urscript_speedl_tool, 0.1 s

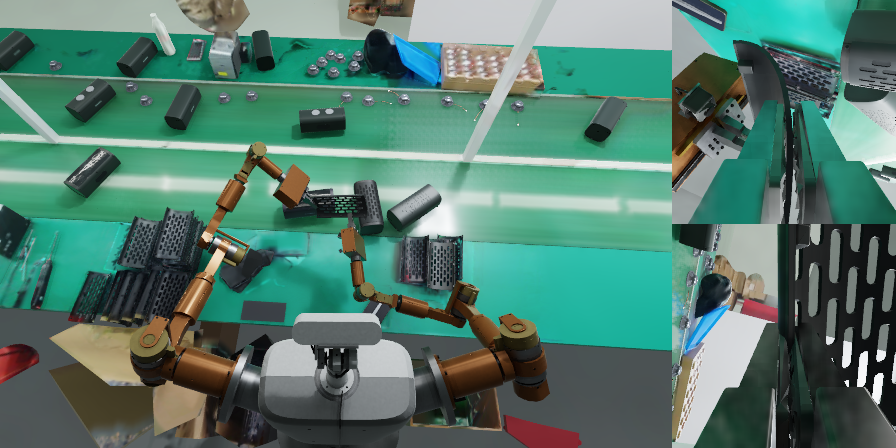R 41 1174 630, -10 -11 99, -30 -94 -14, 0. L -90 1178 686, 73 57 -38, 23 32 92, 2. Camera 1410, -1 89 46, 100 1 0

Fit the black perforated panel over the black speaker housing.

speedl(in_tool([-0.014, -0.018, 0.004, -0.06, -0.03, -0.10]), a=5) # right
rq_move(255) # right
speedl(in_tool([-0.007, -0.006, 0.001, 0.03, -0.03, -0.09]), a=5) # left
rq_move(255) # left
